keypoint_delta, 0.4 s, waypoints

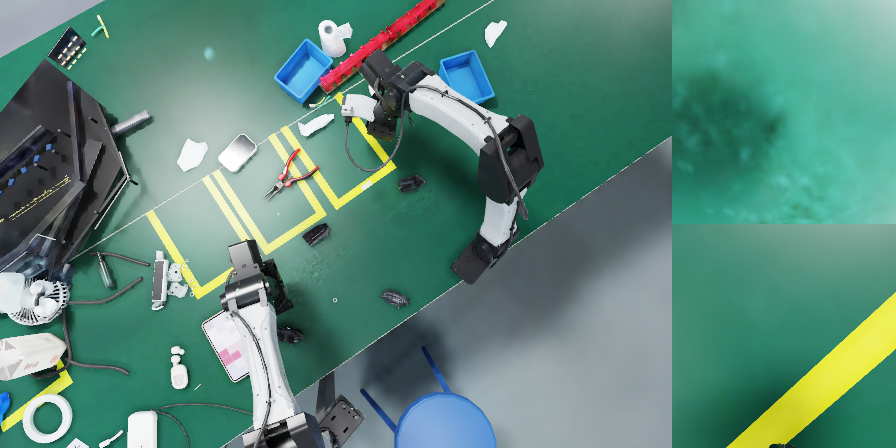R 102 937 375, -24 97 -4, 15 7 99, 0. L -130 937 -13, 7 100 4, -41 -1 91, 71. Camera 1025, 1 99 15, 100 -1 0

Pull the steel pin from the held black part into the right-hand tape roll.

R501502571536507519538504510 L471469436488498513482502482
